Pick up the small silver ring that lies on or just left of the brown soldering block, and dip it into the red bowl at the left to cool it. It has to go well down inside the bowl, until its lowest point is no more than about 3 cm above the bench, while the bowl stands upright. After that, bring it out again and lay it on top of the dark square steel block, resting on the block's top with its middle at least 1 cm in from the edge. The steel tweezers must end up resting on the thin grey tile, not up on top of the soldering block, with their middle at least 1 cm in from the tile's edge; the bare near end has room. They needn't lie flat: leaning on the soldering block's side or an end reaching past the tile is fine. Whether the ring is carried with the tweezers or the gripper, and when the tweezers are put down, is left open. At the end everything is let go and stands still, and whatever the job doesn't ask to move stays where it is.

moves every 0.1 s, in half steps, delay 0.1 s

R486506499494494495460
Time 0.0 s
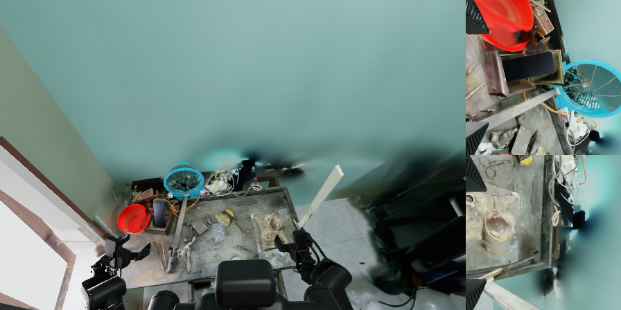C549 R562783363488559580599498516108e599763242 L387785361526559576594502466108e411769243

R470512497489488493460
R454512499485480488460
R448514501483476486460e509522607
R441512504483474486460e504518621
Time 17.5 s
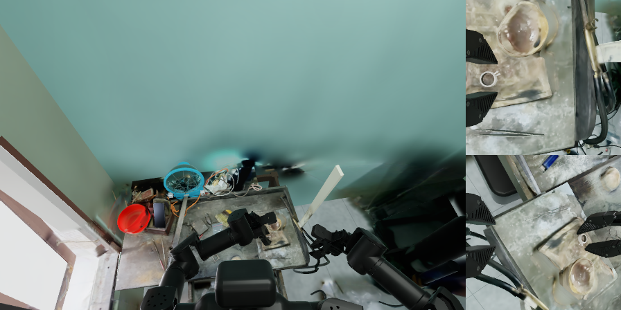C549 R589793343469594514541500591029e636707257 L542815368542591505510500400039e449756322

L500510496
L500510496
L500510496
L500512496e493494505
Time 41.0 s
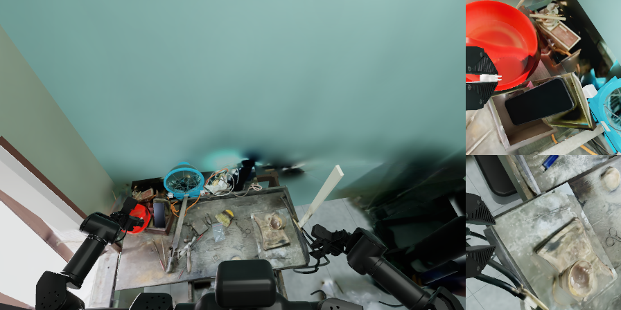C549 R589793343469594514540500591029e636707257 L379793386504590544589517457009e371711279

L573506497497512486492
L571506497499512488492
L573506497499514488492
L573506497497514488492
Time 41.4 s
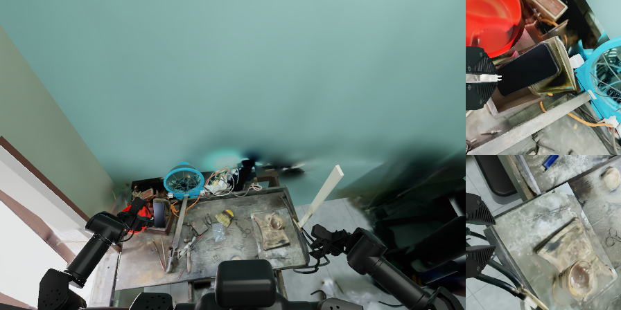C549 R589793343469594514540500591029e636707257 L393794385516589542586508449009e371712281

L573508497497512486492
L572508499497512490492
L570508499494512495492
L572506503494510501492e514538536
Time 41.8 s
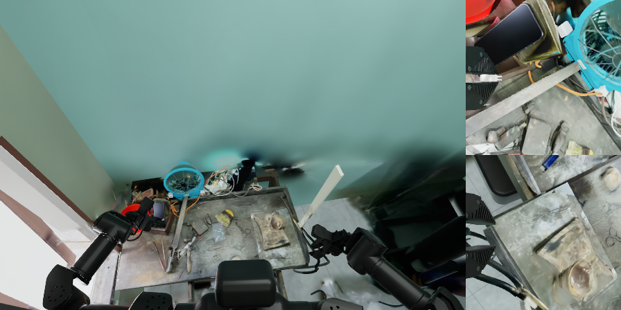C549 R589793343469594514540500591029e636707257 L407797384526589537582500442009e372716285

L570502507493508505492e520542542
L572506507493508505492
L569506509493510507492
L569502513495510508492
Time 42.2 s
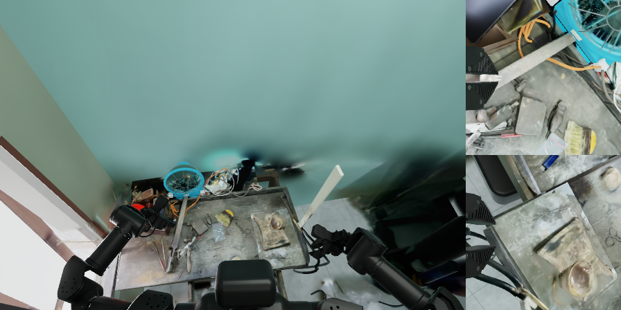C549 R589793343469594514540500591029e636707257 L421799385524592530578501438009e377723294

L571502511493510507492
L567508511493510507492
L565512513493508507492
L557524510493508509492
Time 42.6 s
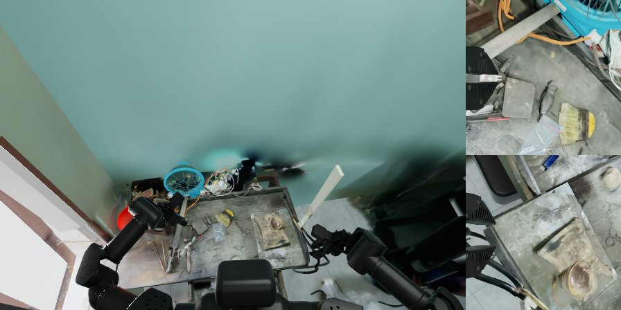C549 R589793343469594514540500591029e636707257 L435801387521595523574501432009e384728305

L555532510493508507492
L544542507493508507492
L532544505493508507492
L520534504495506506492
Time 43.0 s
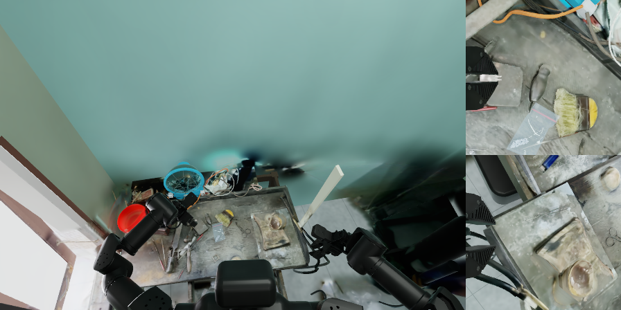C549 R589793343469594514540500591029e636707257 L445809388517597517569501428009e392732313

L512528505498504504492
L506526505498502504492e510488517
L506526503496502504492e510484517
L499518506497502506492
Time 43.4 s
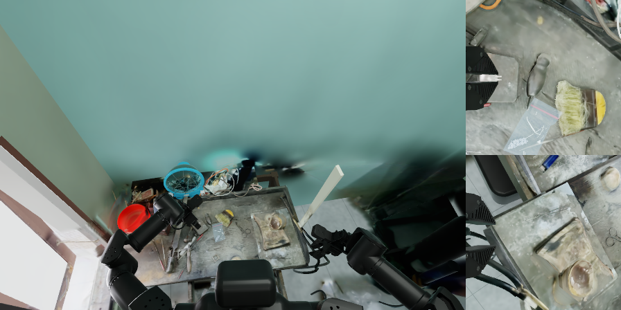C549 R589793343469594514540500591029e636707257 L447815388515598514567500426009e395732317

L502514504
L502506502
L498506502500502500492
L498510502
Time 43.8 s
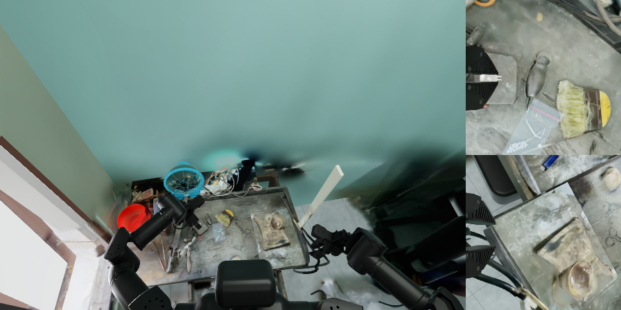C549 R589793343469594514540500591029e636707257 L448817388514598513566500425009e397731318

L498510502498502502492
L500508504e505486511
L502508504e505486511
L495504506
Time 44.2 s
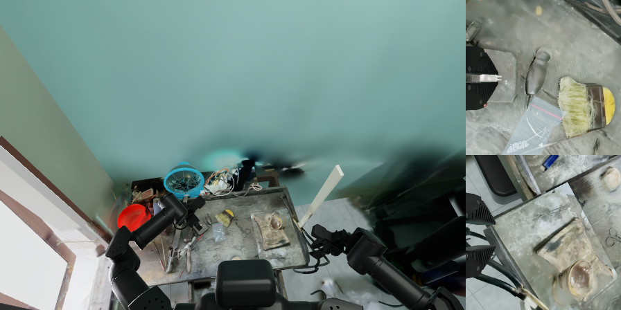C549 R589793343469594514540500591029e636707257 L448820388514598512565500424009e397731319

L496500504
L496500502
L496500502
L496500502
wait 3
L498500500500500502530
L498500500500500502530
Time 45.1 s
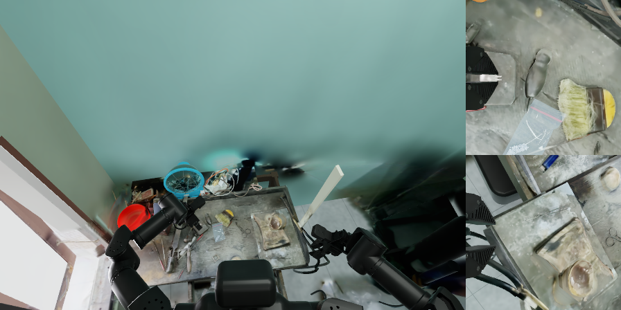C549 R589793343469594514540500591029e636707257 L448820388514598512566500425012e397730320

L500500500500500502526
L504500500500500500511
L504498502
hold
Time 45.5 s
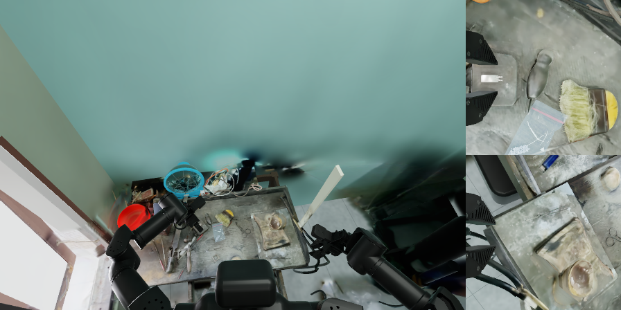C549 R589793343469594514540500591029e636707257 L447820388513598512566501425038e397730320

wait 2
L498484498
L496468496
L494448497
L492436497
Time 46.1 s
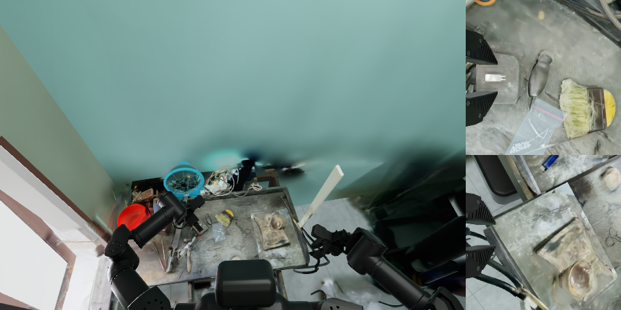C549 R589793343469594514540500591029e636707257 L447815387513599511566500425038e396728319

L492430495
L492430495
L494442497e486460499
L494454497e488460501
